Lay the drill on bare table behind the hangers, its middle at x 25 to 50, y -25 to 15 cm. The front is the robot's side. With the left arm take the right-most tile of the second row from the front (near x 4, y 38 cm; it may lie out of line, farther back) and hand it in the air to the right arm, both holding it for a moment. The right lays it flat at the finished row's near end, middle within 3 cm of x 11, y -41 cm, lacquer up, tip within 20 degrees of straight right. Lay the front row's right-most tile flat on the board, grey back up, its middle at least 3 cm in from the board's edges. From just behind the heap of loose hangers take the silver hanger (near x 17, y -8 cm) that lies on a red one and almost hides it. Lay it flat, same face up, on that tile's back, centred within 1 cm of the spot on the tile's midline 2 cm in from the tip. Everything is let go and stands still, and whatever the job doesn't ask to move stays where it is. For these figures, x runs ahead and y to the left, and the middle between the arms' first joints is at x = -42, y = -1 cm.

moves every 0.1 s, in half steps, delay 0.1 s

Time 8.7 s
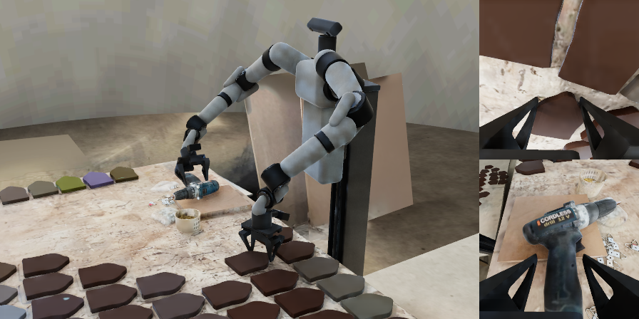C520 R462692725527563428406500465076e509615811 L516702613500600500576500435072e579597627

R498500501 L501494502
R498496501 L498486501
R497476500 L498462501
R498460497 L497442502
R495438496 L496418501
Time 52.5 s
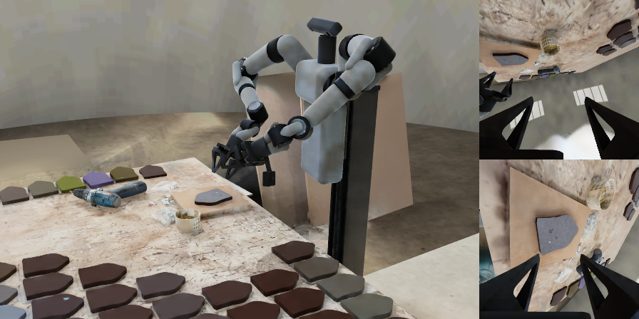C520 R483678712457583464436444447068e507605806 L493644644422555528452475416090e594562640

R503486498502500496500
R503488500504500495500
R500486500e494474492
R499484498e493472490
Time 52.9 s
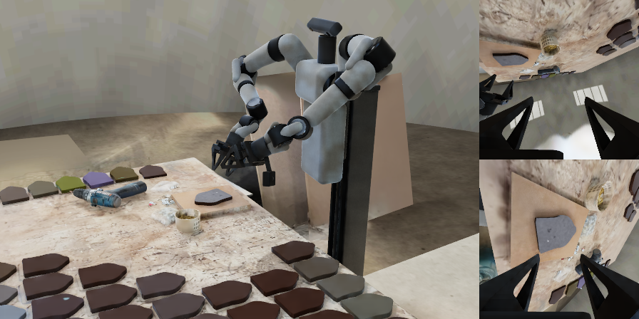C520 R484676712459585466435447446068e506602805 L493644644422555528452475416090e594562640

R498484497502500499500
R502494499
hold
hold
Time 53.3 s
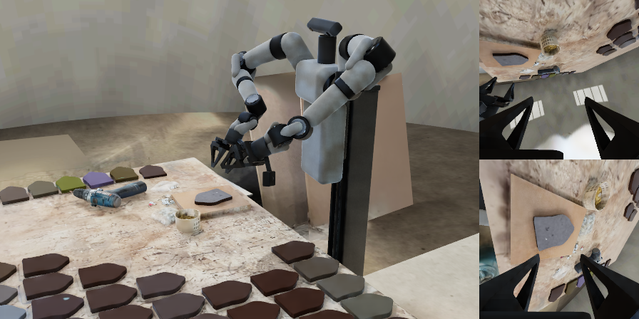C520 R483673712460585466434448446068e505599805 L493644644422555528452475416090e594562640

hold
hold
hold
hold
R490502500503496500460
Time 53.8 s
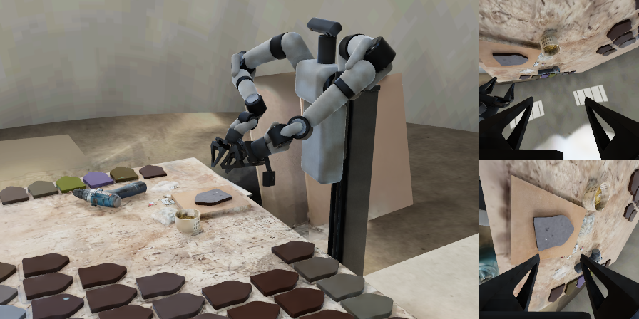C520 R483673711460585466434448446068e505598804 L493644644422555528452475416090e594562640

R479504498504494499460
R455508496507486500474
R434510492510478497494
R422512496513476498500
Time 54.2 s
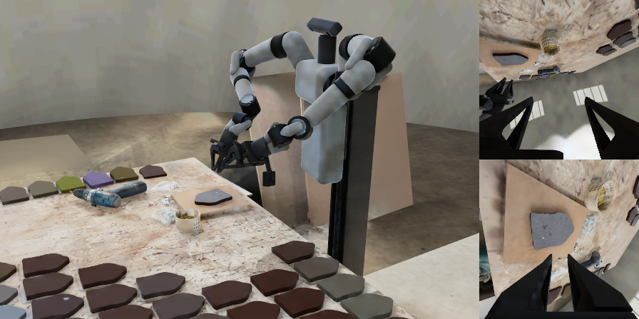C520 R478675711464587467438451439026e505596804 L493644644422555528452475416090e594562640

R424510495513478498500
R441510492510478497500
R437508490512478499500
R433510490512476499500
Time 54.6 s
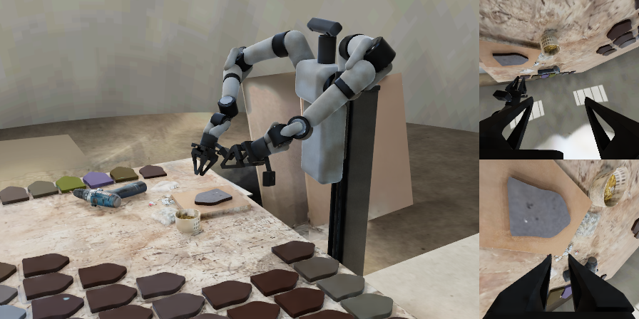C520 R464678710472591470447459426027e503594801 L493644644422555528452475416090e594562640

R433508490510478500500
R436510491512478499500
R436514491513476498500
R439510488510478497500
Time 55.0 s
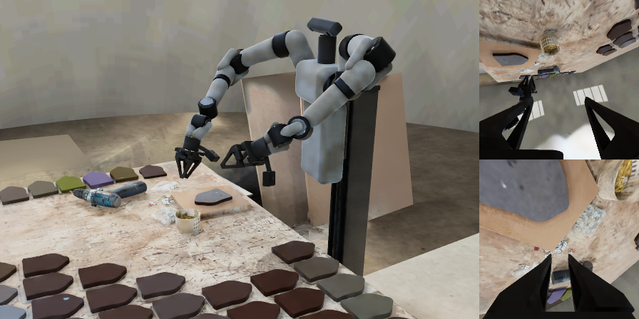C520 R450680709477594474458467415027e499595795 L493644644422555528452475416090e594562640

R442516489510478497500
R440522487512476496500
R446522488512480496500
R455532484509482496500
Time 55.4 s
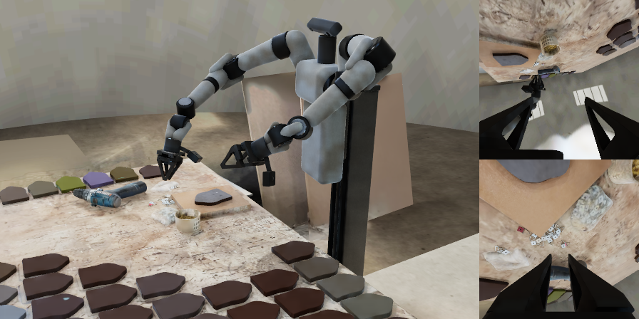C520 R434682708482596480472476407027e495600783 L493644644422555528452475416090e594562640

R461540482508484497500
R467542482506488495500
R486530485504490495500
R495526484500494497500
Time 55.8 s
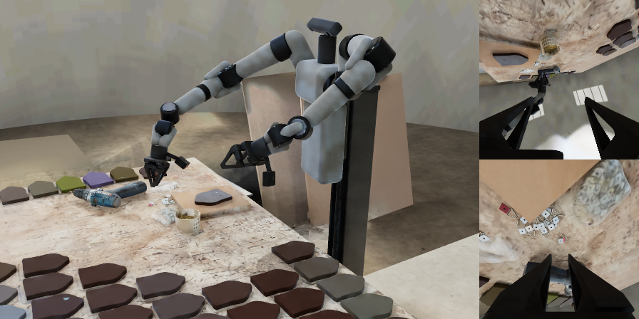C520 R427687707485597483479480404027e493604772 L493644644422555528452475416090e594562640

R493528488
R492532493500496497500
R498530494
R502524489
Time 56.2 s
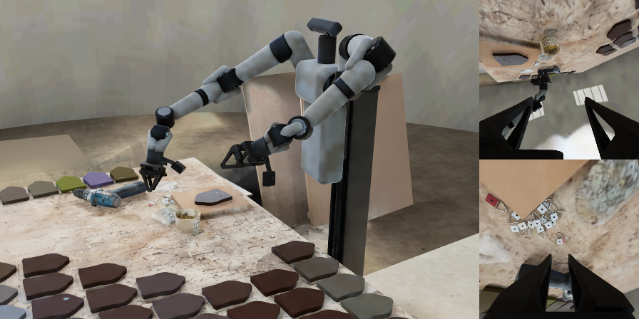C520 R424691706486598485481482403027e492606764 L493644644422555528452475416090e594562640

R502518489
R502518493
R503520498
R506522498
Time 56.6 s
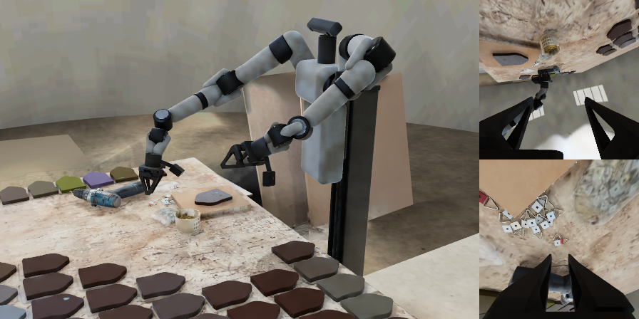C520 R422693704486598485481482403027e492608759 L493644644422555528452475416090e594562640

R506520498
R508516497
R507512500
R507510500
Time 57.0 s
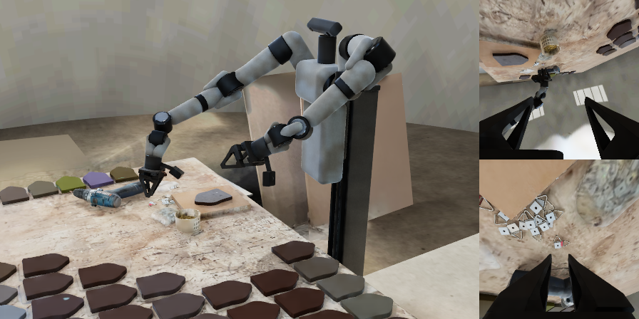C520 R423695704486598484481482403027e493609758 L493644644422555528452475416090e594562640

R506508501
R506508501
R506508501
R504506502
R503504500
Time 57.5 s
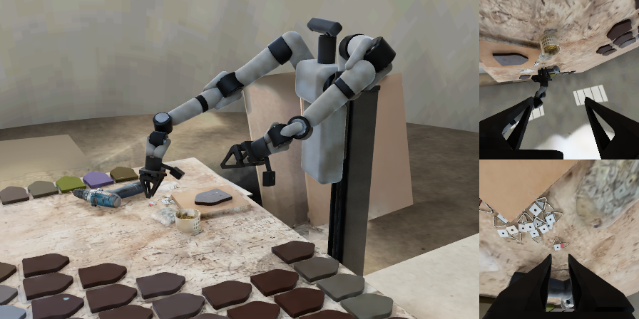C520 R423696704487598484482481403027e493609758 L493644644422555528452475416090e594562640

hold
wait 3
R502506499500502497500
R503510500498504494500
R506518498500506493500
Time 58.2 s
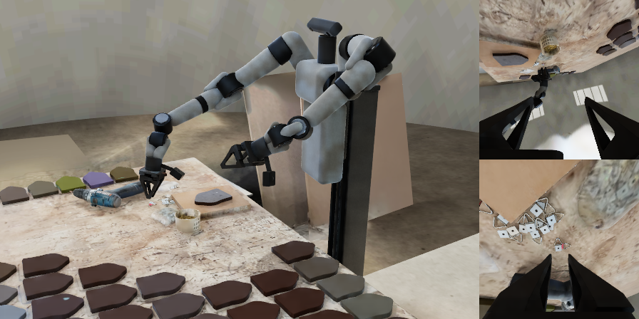C520 R423696704488598483480481404027e493611757 L493644644422555528452475416090e594562640

R508520497500504493500
R509518496501502494500
R508516497
R506514498
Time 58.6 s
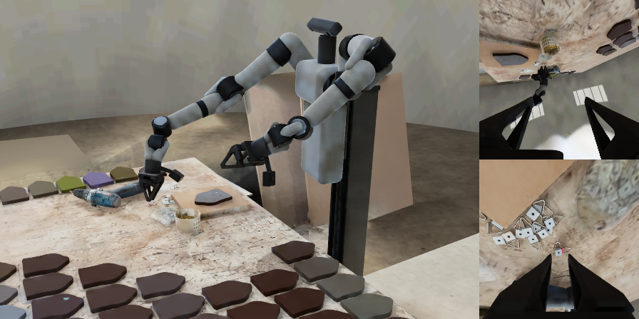C520 R423699704490598483478481404027e493613756 L493644644422555528452475416090e594562640

R503512498
R502506496
R504506495
R505508496
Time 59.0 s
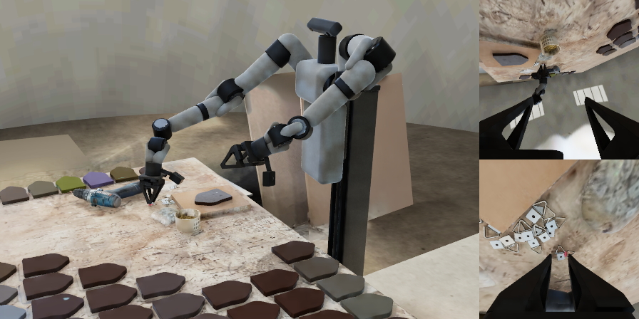C520 R424701704490598483477481404027e493615756 L493644644422555528452475416090e594562640

R505510496
R506508498
R507508500
R506508498
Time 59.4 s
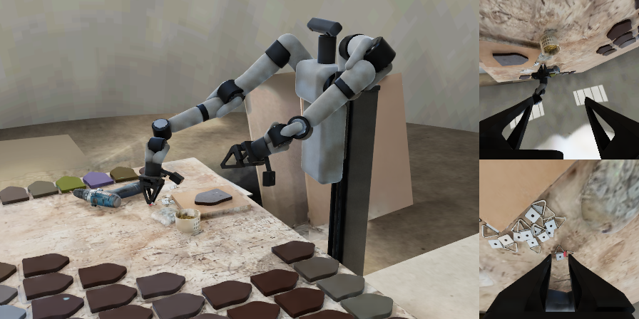C520 R423701704490598483478481404028e493616755 L493644644422555528452475416090e594562640

R506508498
R506508498
R506508498
R506508498
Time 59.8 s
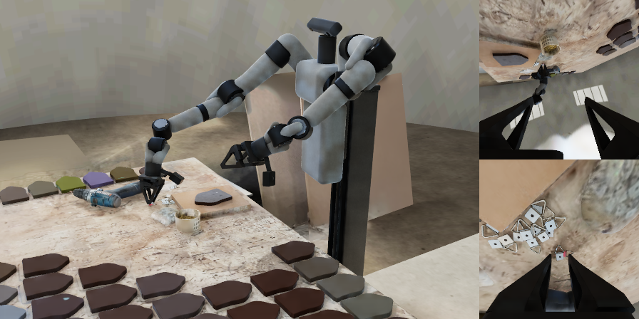C520 R423701704490598483478481404028e493616755 L493644644422555528452475416090e594562640

R506508498
R508506497
R508508497
R507508500
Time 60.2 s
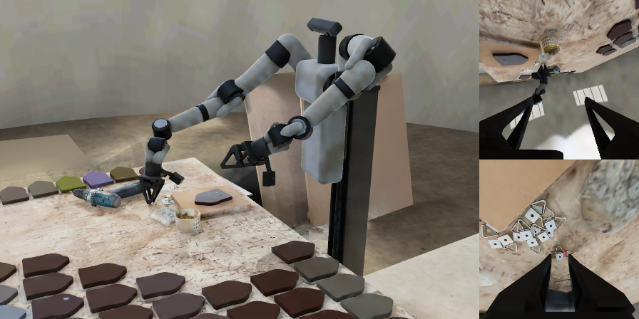C520 R423701704490598483478481404028e493616755 L493644644422555528452475416090e594562640

R506506501
R506506501
R503504500
R500500500
R500502500499500498495
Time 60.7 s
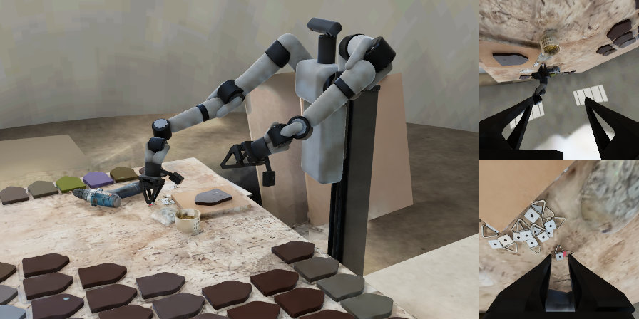C520 R423701704490598483478481404028e494616755 L493644644422555528452475416090e594562640

R499500498500500500495
R502502499500500500492
R500500497500500500492
R500500497500500500492
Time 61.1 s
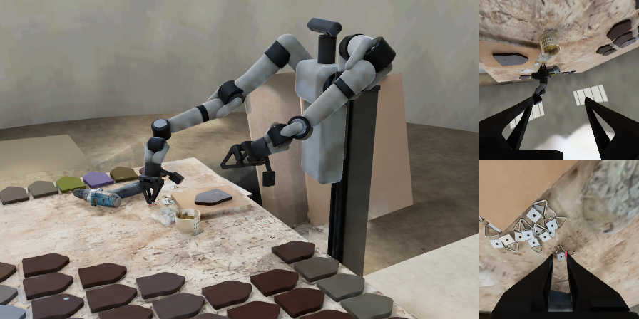C520 R423701704491598484478482404019e494617755 L493644644422555528452475416090e594562640

R500500500500500500492
R500500500500500500493
R500500500500500500494
R498498501500500500495
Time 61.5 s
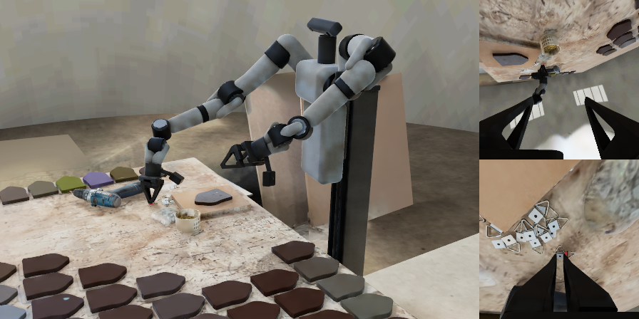C520 R424702705492598484478483404010e494617755 L493644644422555528452475416090e594562640

R498498501500500500495
R497498500498500501495
R498500501498502501506
R498492501
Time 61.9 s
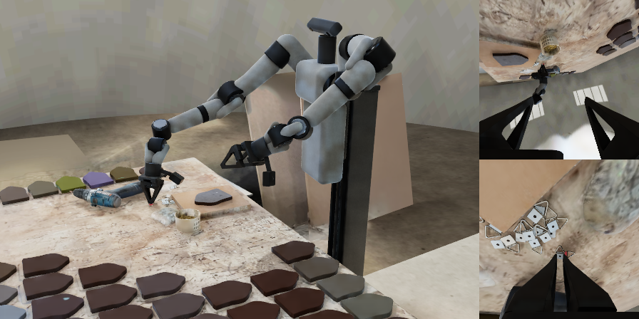C520 R424702704491598483478482404010e494617755 L493644644422555528452475416090e594562640

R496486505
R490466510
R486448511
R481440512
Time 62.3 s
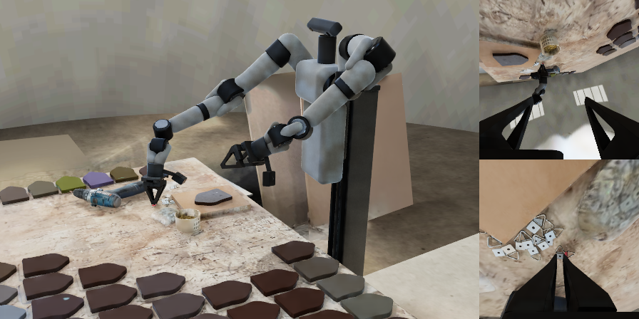C520 R428700703495598483478483404010e493613756 L493644644422555528452475416090e594562640

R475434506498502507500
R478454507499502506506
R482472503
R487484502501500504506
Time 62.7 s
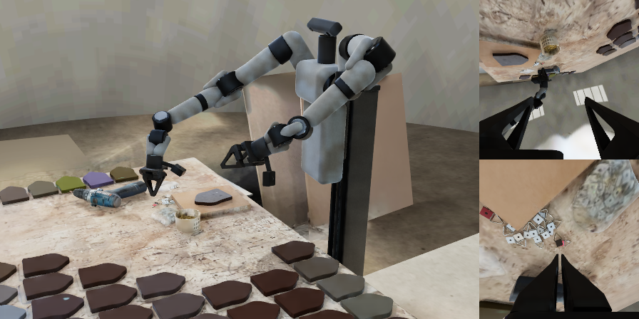C520 R426694704493598483477482404004e492609758 L493644644422555528452475416090e594562640

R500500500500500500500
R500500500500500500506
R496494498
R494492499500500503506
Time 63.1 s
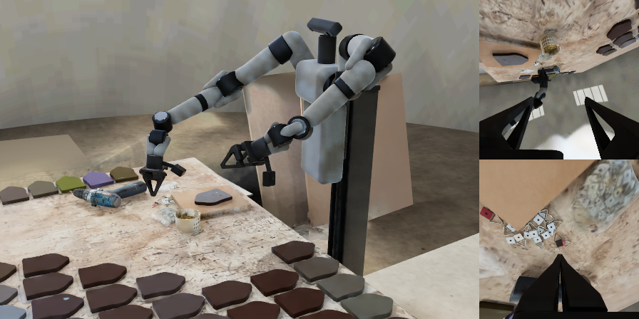C520 R426695704494598483477482404000e492609758 L493644644422555528452475416090e594562640

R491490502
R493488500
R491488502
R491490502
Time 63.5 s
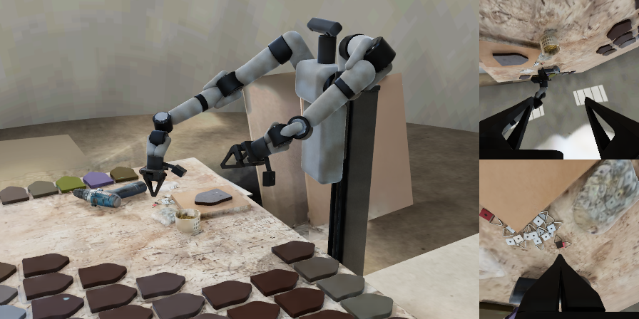C520 R426695704494598483477482404000e493609759 L493644644422555528452475416090e594562640

R496494501
R496494498
R497496500502496503523
R503498498506492505523
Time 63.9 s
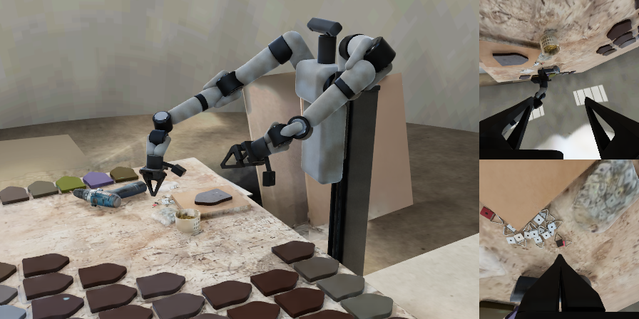C520 R426695704493598483478482404003e493609759 L493644644422555528452475416090e594562640

R508500494511484512516
R510500490515478516500
R510500493515476516500
R508502497516476518500
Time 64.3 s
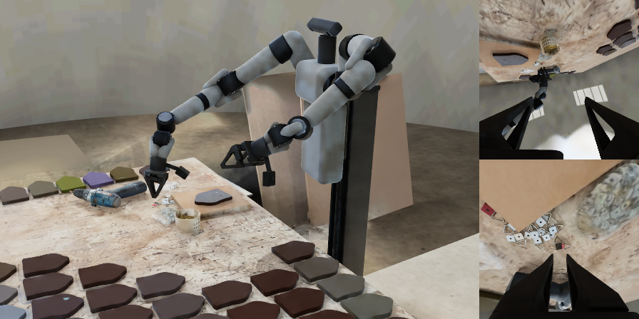C520 R428695702487599490491489401021e493608760 L493644644422555528452475416090e594562640

R506504498511482514500
R506506498507488510500
R502508503508492507500
R502510503505494504500
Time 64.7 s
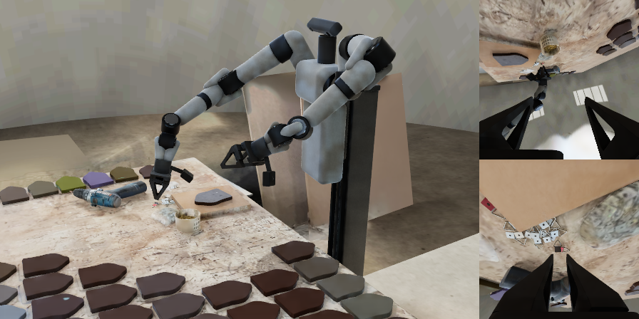C520 R429696702479598496503496400021e493607761 L493644644422555528452475416090e594562640

R503510498
R504510499
R503508500
R503506498
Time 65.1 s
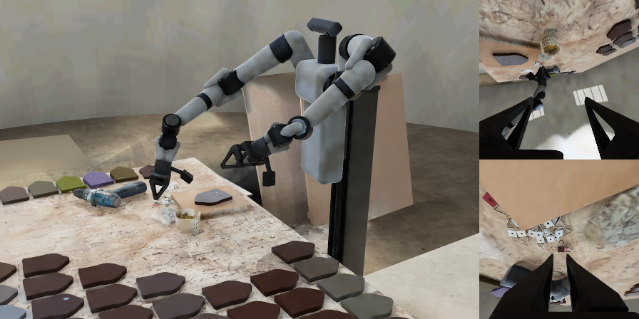C520 R429696703477597496504497400021e493608761 L493644644422555528452475416090e594562640

R504506499
R506504495
R506504495
R504504499
R504504499
R503504498
hold
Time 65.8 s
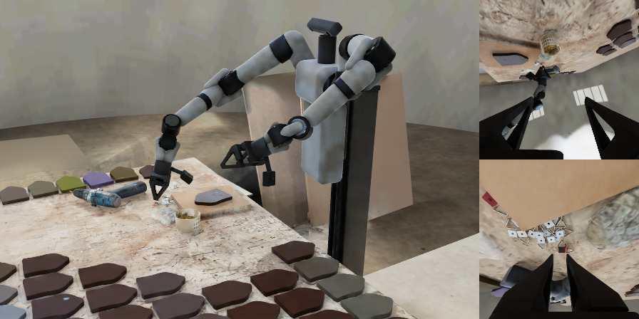C520 R429697703477597496504497400021e493608761 L493644644422555528452475416090e594562640

hold
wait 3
R498502501
R500506500
R500510500
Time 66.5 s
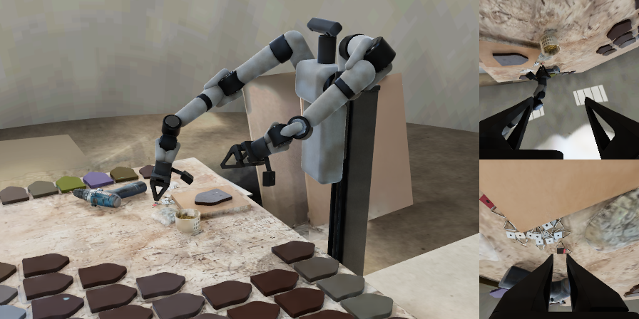C520 R429698703477597496505497400021e493608760 L493644644422555528452475416090e594562640

R502512499
R500510497
R499508498
R499506498
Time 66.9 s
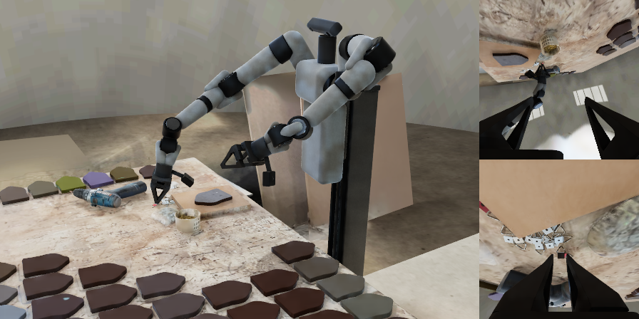C520 R429700703478597497505498400021e493609760 L493644644422555528452475416090e594562640

hold
hold
hold
hold
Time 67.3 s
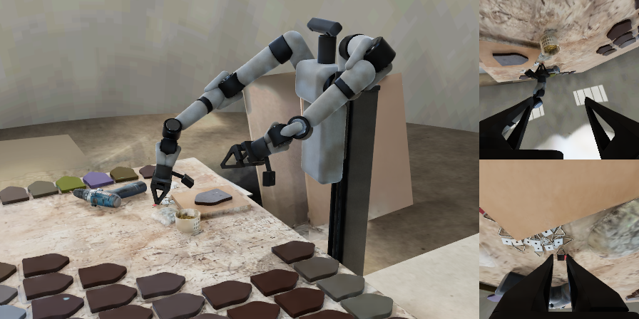C520 R429700703478597496505497400021e494610759 L493644644422555528452475416090e594562640

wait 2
R499504498
R499506498
R500510497
R502512496
R502508496
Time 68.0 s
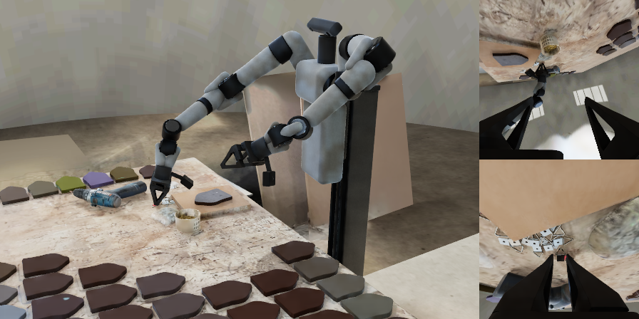C520 R428702702477597496504497400021e494610758 L493644644422555528452475416090e594562640

R504504499
R506504501
R502504503
R503504500
